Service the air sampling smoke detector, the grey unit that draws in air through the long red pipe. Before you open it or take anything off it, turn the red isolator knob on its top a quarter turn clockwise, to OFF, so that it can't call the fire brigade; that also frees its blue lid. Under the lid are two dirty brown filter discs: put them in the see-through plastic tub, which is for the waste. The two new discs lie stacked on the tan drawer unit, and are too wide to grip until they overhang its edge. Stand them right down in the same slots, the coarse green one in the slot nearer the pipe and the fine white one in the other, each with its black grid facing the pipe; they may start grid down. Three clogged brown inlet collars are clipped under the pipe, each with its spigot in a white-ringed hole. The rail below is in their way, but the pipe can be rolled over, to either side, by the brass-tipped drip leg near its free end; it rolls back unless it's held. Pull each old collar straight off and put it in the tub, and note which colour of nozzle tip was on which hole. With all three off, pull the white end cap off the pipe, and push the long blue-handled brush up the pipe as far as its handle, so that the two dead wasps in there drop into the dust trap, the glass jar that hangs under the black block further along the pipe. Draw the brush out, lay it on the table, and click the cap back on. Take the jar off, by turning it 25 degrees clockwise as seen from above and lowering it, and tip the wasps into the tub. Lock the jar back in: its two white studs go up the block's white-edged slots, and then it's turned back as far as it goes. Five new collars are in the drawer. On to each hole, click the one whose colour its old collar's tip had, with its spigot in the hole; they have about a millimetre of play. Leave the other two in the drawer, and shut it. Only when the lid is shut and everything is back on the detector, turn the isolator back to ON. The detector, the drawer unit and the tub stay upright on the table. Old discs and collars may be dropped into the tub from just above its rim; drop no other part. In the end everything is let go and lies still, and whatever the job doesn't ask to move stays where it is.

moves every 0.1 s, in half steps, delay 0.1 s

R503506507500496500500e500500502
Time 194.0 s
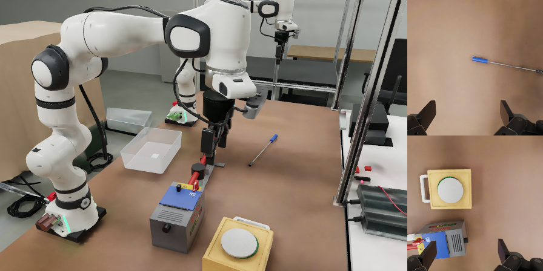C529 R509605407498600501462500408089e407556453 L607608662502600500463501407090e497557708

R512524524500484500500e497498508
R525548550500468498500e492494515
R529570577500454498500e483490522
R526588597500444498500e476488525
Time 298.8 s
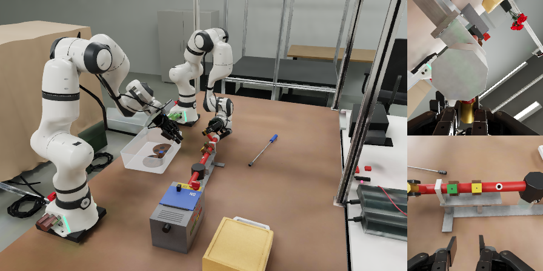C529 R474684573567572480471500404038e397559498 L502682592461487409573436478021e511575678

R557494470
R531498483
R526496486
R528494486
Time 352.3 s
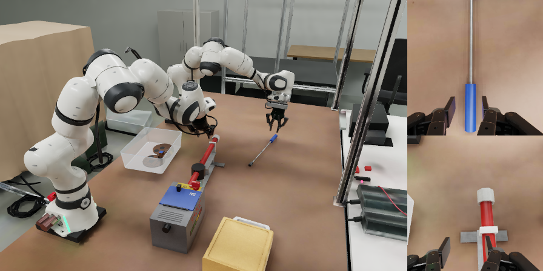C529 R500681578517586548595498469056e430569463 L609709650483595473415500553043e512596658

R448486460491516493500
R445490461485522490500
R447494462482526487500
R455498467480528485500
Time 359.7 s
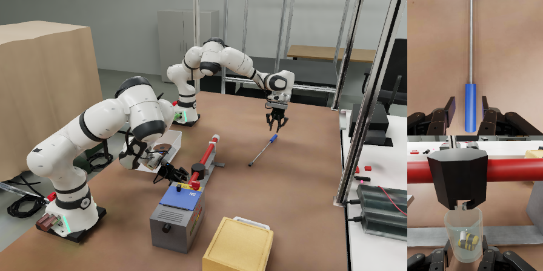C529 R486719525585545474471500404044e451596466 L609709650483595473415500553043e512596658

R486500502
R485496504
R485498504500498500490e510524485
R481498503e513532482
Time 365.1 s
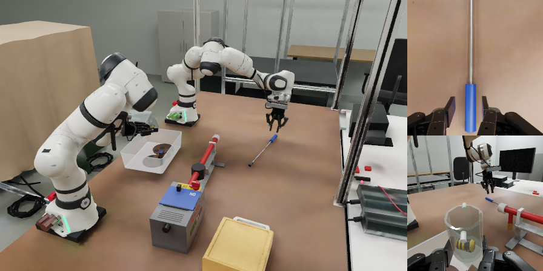C529 R437676593586521547548500412044e436580490 L609709650483595473415500553043e512596658

hold
hold
hold
R500500500461490478490
R500500500424480458490
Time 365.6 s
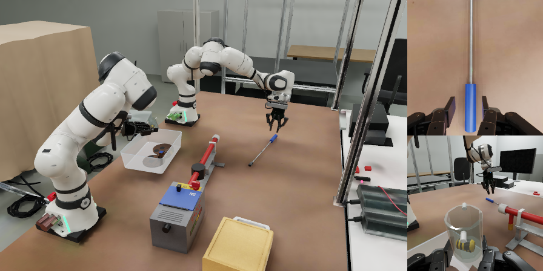C529 R438676592586521547550485415044e433578491 L609709650483595473415500553043e512596658

R497494506414478452490
R499496504414480452490
R502502500414480452490e434460524
R502502500412480454490e434464522
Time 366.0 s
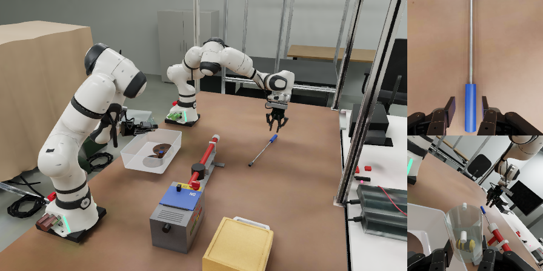C529 R437676593586521547543421456044e422570495 L609709650483595473415500553043e512596658

R500496502414480454490
R499498504414480452490
R504504501412480452490
R502502500412480454490
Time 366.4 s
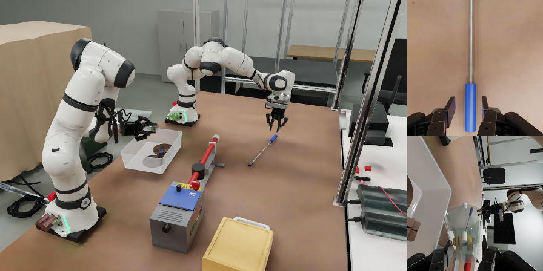C529 R437675593586521547511403523044e412565499 L609709650483595473415500553043e512596658

R500498502412478454490e454482507
R500498500414478452490e454482507
R502500500414478452490
R500502500412480452490
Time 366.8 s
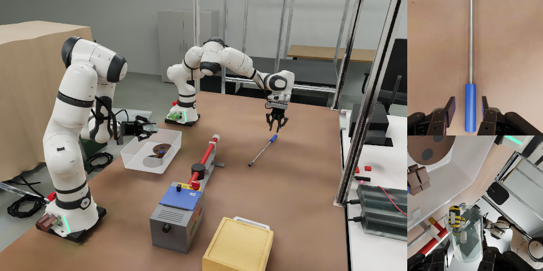C529 R437675593586521547472442577044e405563501 L609709650483595473415500553043e512596658

R504500501412480454490
R502498500414478454490
R500498498453488475490
R500500498491498495490
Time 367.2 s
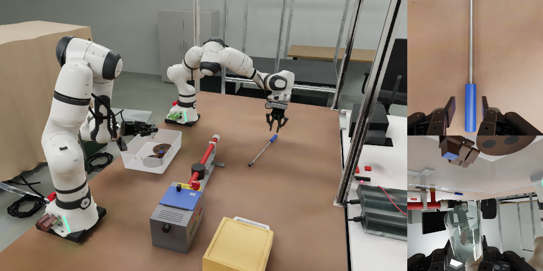C529 R437675593586521546453500588044e402562501 L609709650483595473415500553043e512596658

hold
hold
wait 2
R502500500537510520490
R500500500576518542490
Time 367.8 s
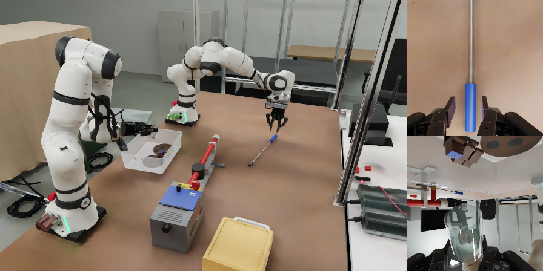C529 R438675593586521546456486589044e402562501 L609709650483595473415500553043e512596658

R498500500588520548490
R501500496586520546490
R500500498586522546490
R500502500586522548490e503500496
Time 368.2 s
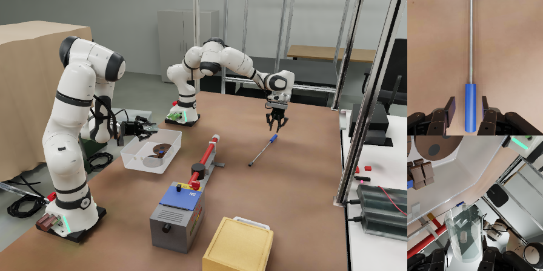C529 R437675593586521547487421560044e405563500 L609709650483595473415500553043e512596658

R500500500586520548490e497494491
R498496500586520546490
R499498496588522548490
R501500496588522548490
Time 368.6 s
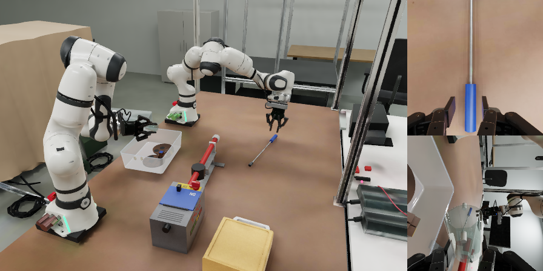C529 R437675593586521546526403497044e407563499 L609709650483595473415500553043e512596658

R499502496588520548490
R498500498586518546490e500494486
R500500498586520546490e498492486
R500498500588520546490
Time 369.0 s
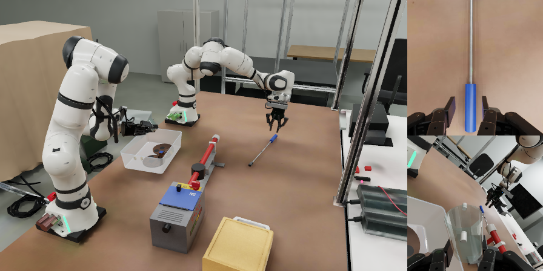C529 R437676593586521547549442435044e410563496 L609709650483595473415500553043e512596658

R498498498586520546490
R501502496586518546490
R514504474548518528490
R528508452509514509490
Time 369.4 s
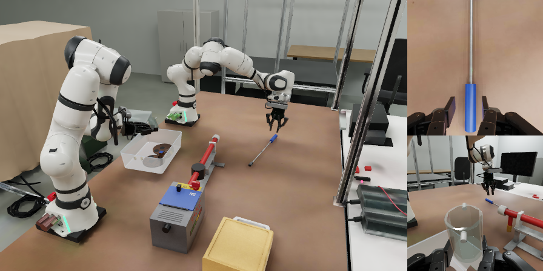C529 R439676591587521545546500411044e411563493 L609709650483595473415500553043e512596658

R533506444499516506490
R531508446501514506490
R531510444501516506490
R533510444501514506490
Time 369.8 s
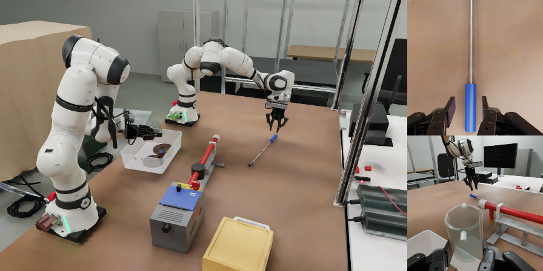C529 R445678581590525535536502407044e411561489 L609709650483595473415500553043e512596658

R533508444499514504490
R533508444499516506490e508496473
R529510446501516506490e516500474
R533510446501516506490
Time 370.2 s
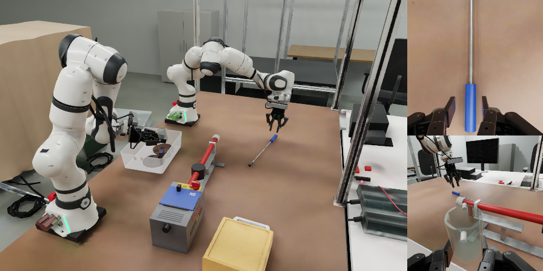C529 R453680568593529523523503403044e411559484 L609709650483595473415500553043e512596658

R533512442499514506490
R529510446499514506490
R531508444499516504490e508498473
R531510446499516504490e518504472
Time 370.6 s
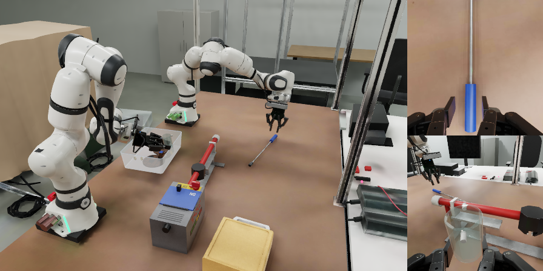C529 R461683556594533512511503401044e413559479 L609709650483595473415500553043e512596658

R530516448501516506490
R533520446501514506490
R528526450501514506490
R528532452499514506490e535518485
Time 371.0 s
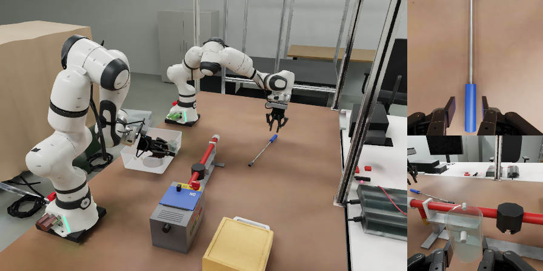C529 R467687544593537500499504400044e418561475 L609709650483595473415500553043e512596658

R524540459499514506490e552530490
R526546464499514506490
R521552469501512504490
R520550473502510502490
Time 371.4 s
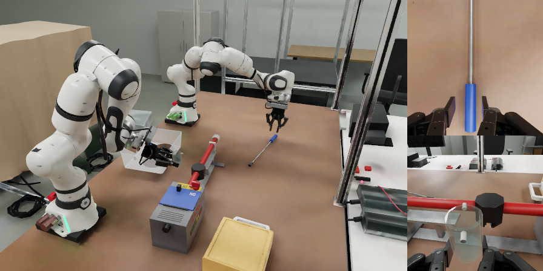C529 R472695536591541491489503401044e426566473 L609709650483595473415500553043e512596658

R516556476500510502490
R515560480499510504490e567564500
R509536493e552550490
R507530493502504500490
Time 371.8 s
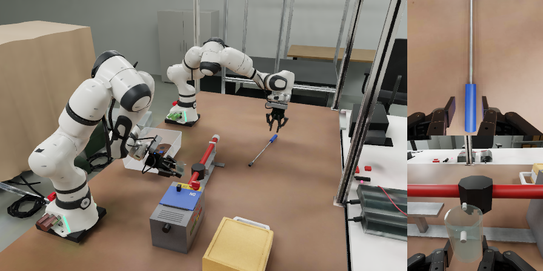C529 R475706531589543484481502402044e436575475 L609709650483595473415500553043e512596658

R510530489502504500490
R507538491500504502490
R505522497e535544483
R505514497502502500490e535544473
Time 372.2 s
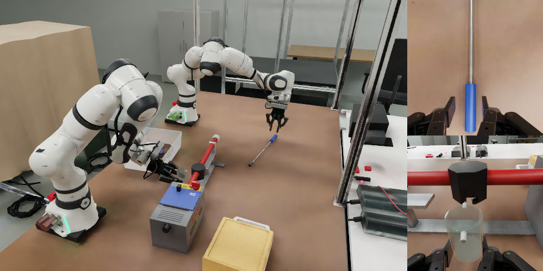C529 R476713529588544481478502402044e443583474 L609709650483595473415500553043e512596658

R505516493
R507518493500502500490
R504510501e520532489
R502512502500502500490e525540482
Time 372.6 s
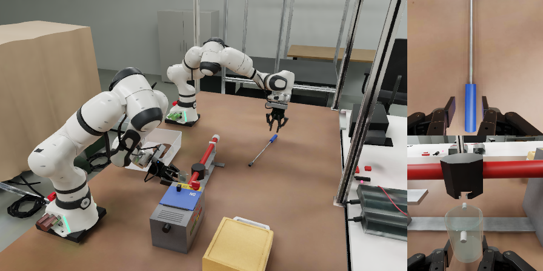C529 R477716528588544480477502403044e448590471 L609709650483595473415500553043e512596658

R503516494
R507512495502502502490
R504506501e513528480
R502504502e513528482
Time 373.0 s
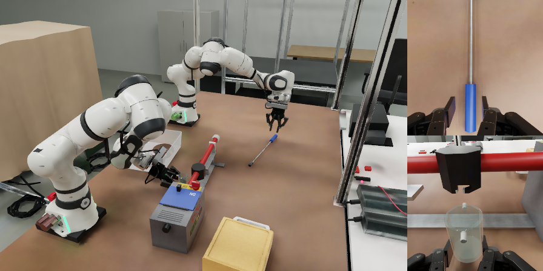C529 R477719526587545478475502403044e451595468 L609709650483595473415500553043e512596658

hold
hold
R499494506
R500496502
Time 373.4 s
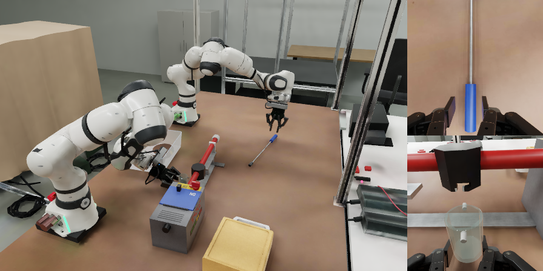C529 R478720527587545479475502403044e452598466 L609709650483595473415500553043e512596658

hold
hold
hold
hold
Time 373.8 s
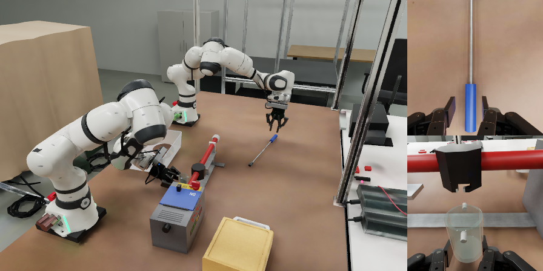C529 R478719526587545479475502403044e452598466 L609709650483595473415500553043e512596658

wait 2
R523500495498504500490
R548502491498506500490
R564504490498508500490
R558506493500506502490e507520467
R533502497e511526469
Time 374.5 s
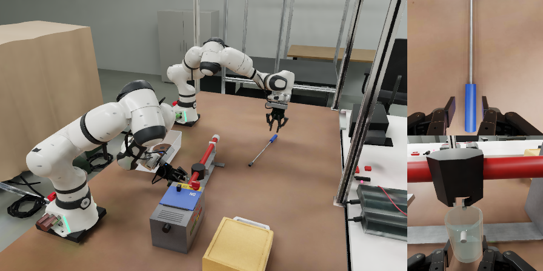C529 R487719524586545474470501405044e452598463 L609709650483595473415500553043e512596658

R527504498500502502490
R527502494500502498490
R533500499500504498490
R520504499
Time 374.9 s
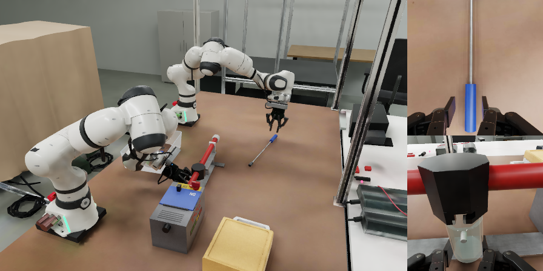C529 R494719523585545472468502405044e453601459 L609709650483595473415500553043e512596658

R510502500e507520483
R504502499e507524479
R504494499
R502484500
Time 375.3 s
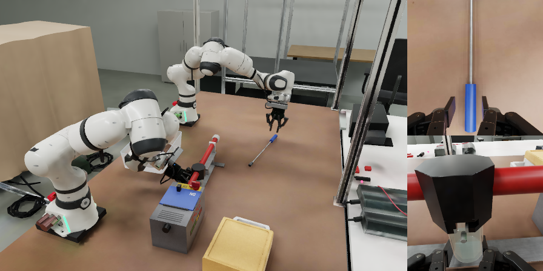C529 R496719523585545471467502406044e453602456 L609709650483595473415500553043e512596658

R499476504
R498478500
R500486498
Re502508490
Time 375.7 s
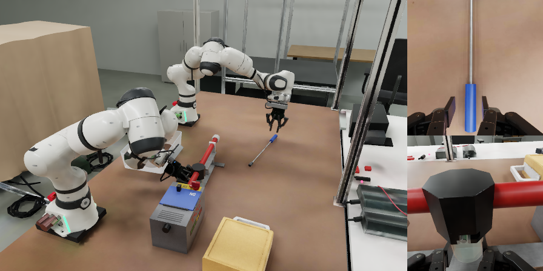C529 R496715523585545472467502406044e453601455 L609709650483595473415500553043e512596658

Re503510494
hold
hold
hold
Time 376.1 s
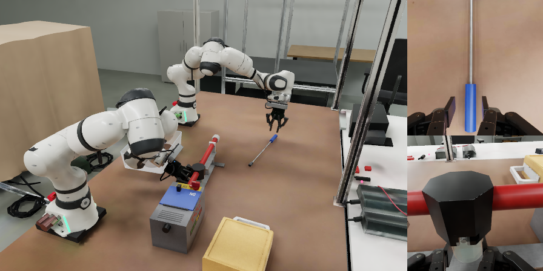C529 R496715523585545471467502406044e453601454 L609709650483595473415500553043e512596658

R500498500
R500496500
R500496500
hold
R500500502500486500490
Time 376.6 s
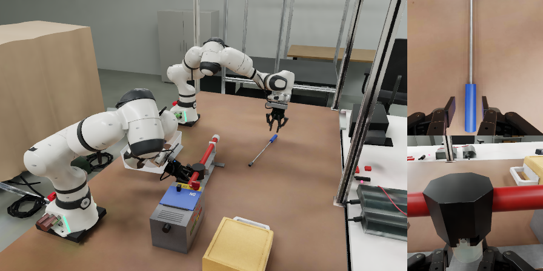C529 R496714523585545471467502406044e452600452 L609709650483595473415500553043e512596658

R500500502500472500490
R500500502502464502490
R500500502500466502490
R502500502500468500490
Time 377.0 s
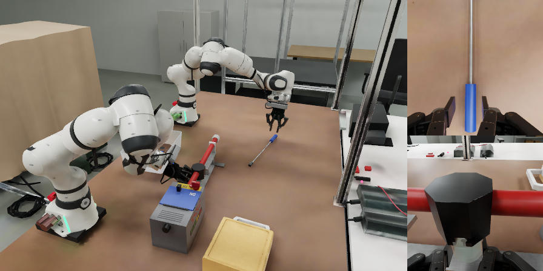C529 R496714523589545490489501401044e448594447 L609709650483595473415500553043e512596658

R501502504500466498490
R500502502500466500490e461438502
R500502502502468500490e461436516
R499502504502482502490
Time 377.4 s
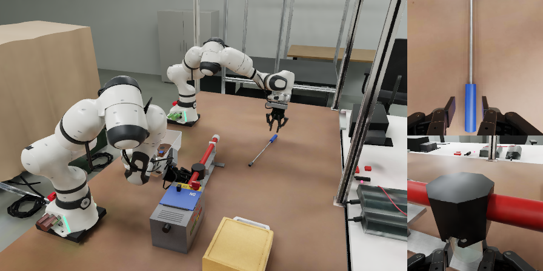C529 R496714524589545512513501401045e442586443 L609709650483595473415500553043e512596658

R500500502500494500490
R502500500
Re498492514
Re496490514
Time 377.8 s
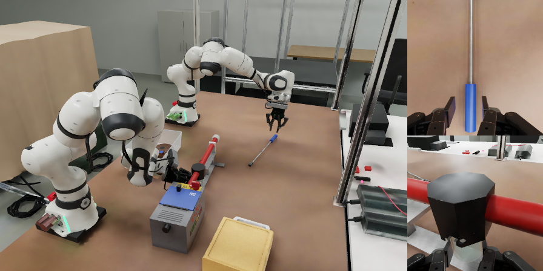C529 R496714524588545514515501401044e440582445 L609709650483595473415500553043e512596658

hold
hold
hold
hold
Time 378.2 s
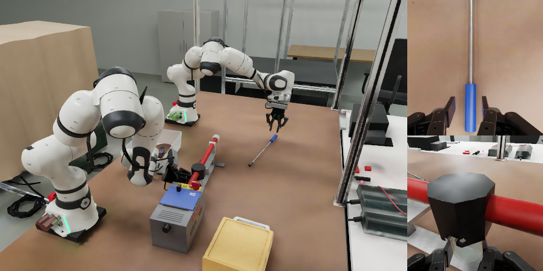C529 R496714524588545514515501401044e439581447 L609709650483595473415500553043e512596658

R500500500500500500514
R500500500500500500512
R476488496500500500512
R453478493500500500506e468456523
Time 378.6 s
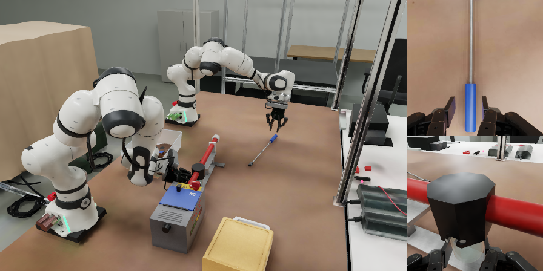C529 R495714524588545515516501401056e437579448 L609709650483595473415500553043e512596658

R437468486e453442527
R441464487
R449454490499502506480
R456442485498502514480
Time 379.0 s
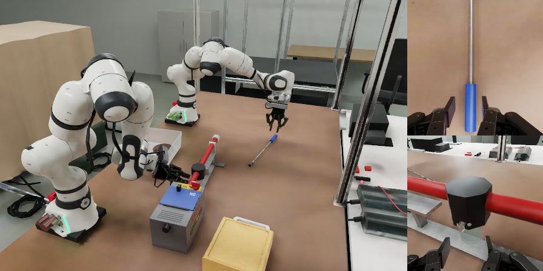C529 R483707523588546515515502401053e426568452 L609709650483595473415500553043e512596658

R479418489494500525483
R495406491493500533493e363454414
R507392495492500539500e393500354
R509374491493500545500e401520331
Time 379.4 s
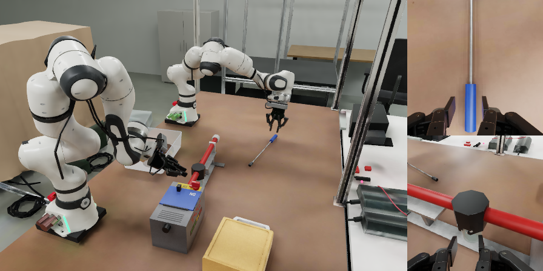C529 R480696522580558513515501401036e408558448 L609709650483595473415500553043e512596658

R511362496493500543500e398524361
R510364502494498542500e414524402
R504410503496498528500e448516445
R498452498498498516500e472510469
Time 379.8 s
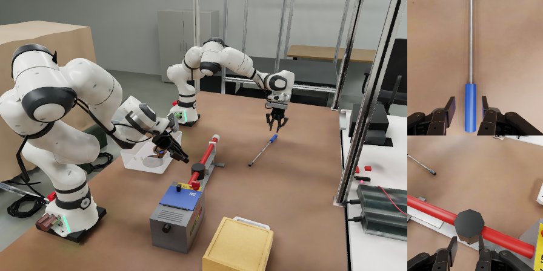C529 R482674522562577510515501401036e395561427 L609709650483595473415500553043e512596658

R495492493
R490512496
R498504498
R501500494
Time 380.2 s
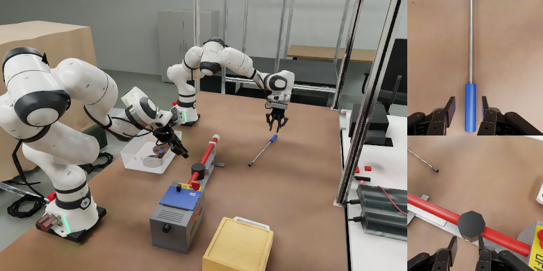C529 R482673522561579510516501401036e393562424 L609709650483595473415500553043e512596658

R499502494
hold
hold
hold
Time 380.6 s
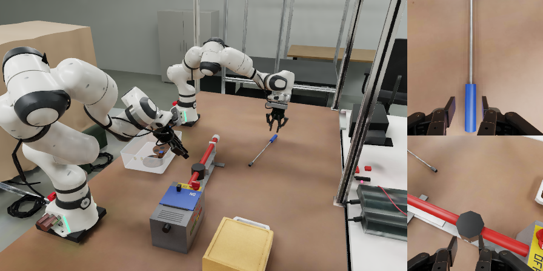C529 R482673521561579509515500401036e394562424 L609709650483595473415500553043e512596658

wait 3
R504500499e504500501
R517498497502504502500e510502500
R533496493503508507500e522506499
R550496490504512513500e535510497
R561500485503514517500e545514497
R570506476503514521500e553518498
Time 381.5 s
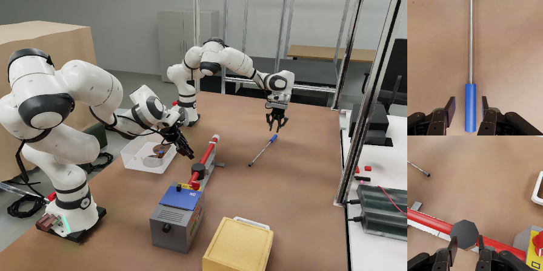C529 R491672518556583506506504400036e399564424 L609709650483595473415500553043e512596658

R576516469504516525500e559522501
R581526460506518527500e562524504
R582536454504518529500e567526510
R581546448503518531500e571528515
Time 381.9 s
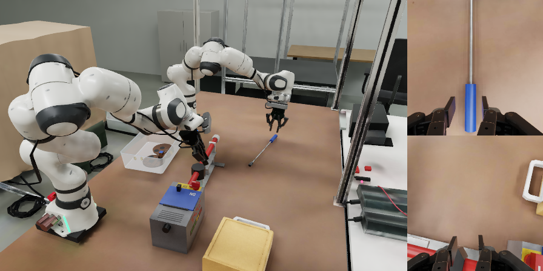C529 R507678508540592502490507401036e410569424 L609709650483595473415500553043e512596658

R580552441503518531500e571528523
R579558435503516531500e569528527
R573558430502516529500e566530532
R571554430502514527500e563528536
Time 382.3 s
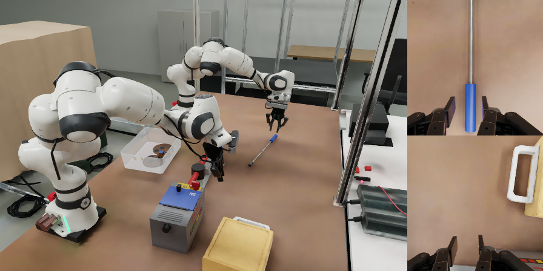C529 R521688495521598500477505403036e422574427 L609709650483595473415500553043e512596658

R568548429503512523500e556526541
R566540429501512518500e552524542
R563530433500510514500e546524544
R560518440500508510500e542522543
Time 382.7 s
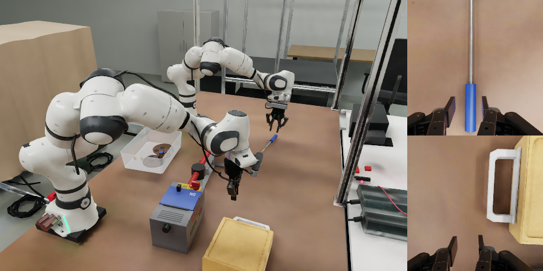C529 R535700478504600500465501406036e434580435 L609709650483595473415500553043e512596658

R559506444501508508500e534518542
R554498452501506504500e528516539
R548490463e523512534
R539488472e516508527
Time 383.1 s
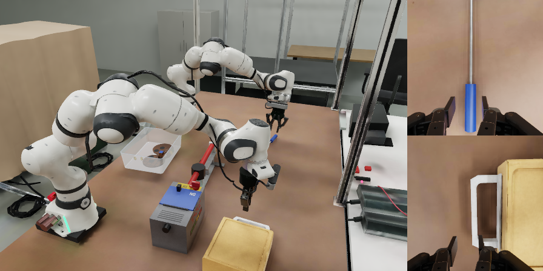C529 R545701467500600500461500408036e440583442 L609709650483595473415500553043e512596658

R529486480500502500500e511506520
R520488491e508504515
R512492500e503502509
R506496501
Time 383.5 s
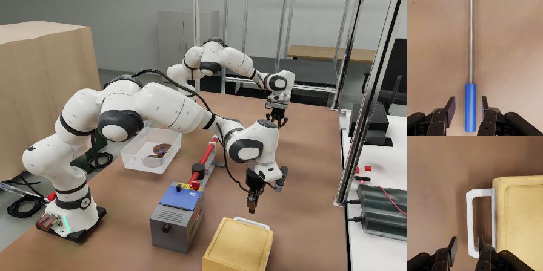C529 R548700464500600500460500408036e441585445 L609709650483595473415500553043e512596658

R506494501
R506494501
R506494501
R504496501
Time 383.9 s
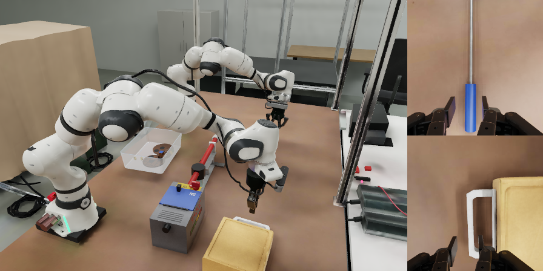C529 R549699464500600500460500408036e442585445 L609709650483595473415500553043e512596658

hold
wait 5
R500522498
R498544498
R500560498
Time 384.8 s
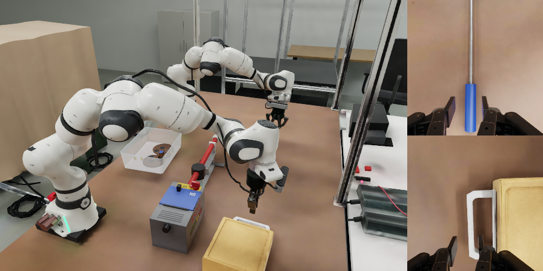C529 R549703464500600501460500408036e442586445 L609709650483595473415500553042e512596658

R503556496
R503542496
R502536498
R502534500
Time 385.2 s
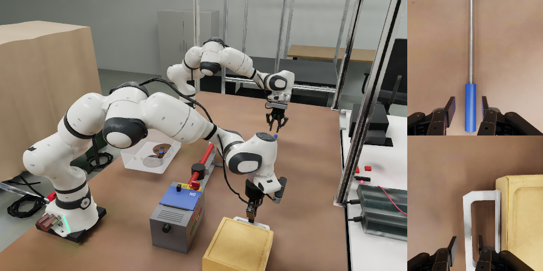C529 R549712463500600501461501408036e445590444 L609709650483595473415500553042e512596658

R504534501
R504522499
R504508499
R502500498498500500464
